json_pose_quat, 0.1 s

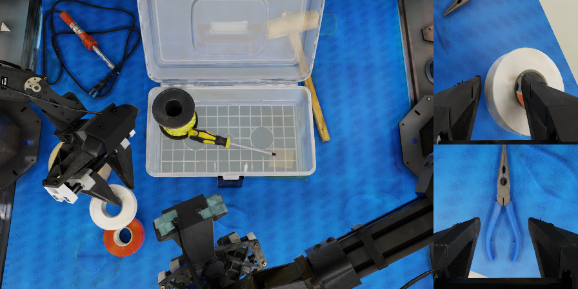R -202 23 108, 23 11 -97, 40 -92 -1, 40. L -103 168 133, -62 -42 -67, -78 42 46, 29. Camera -138 10 678, 20 0 -98, 1 -100 0
{"right": {"position": [-0.202, 0.023, 0.108], "rotation": [0.032, -0.971, -0.201, -0.124], "gripper": 0.040}, "left": {"position": [-0.103, 0.168, 0.133], "rotation": [0.408, 0.538, -0.738, -0.012], "gripper": 0.029}}

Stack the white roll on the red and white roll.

{"right": {"position": [-0.201, 0.023, 0.100], "rotation": [0.026, -0.972, -0.197, -0.124]}, "left": {"position": [-0.122, 0.191, 0.117], "rotation": [0.402, 0.552, -0.731, -0.017], "gripper": 0.000}}
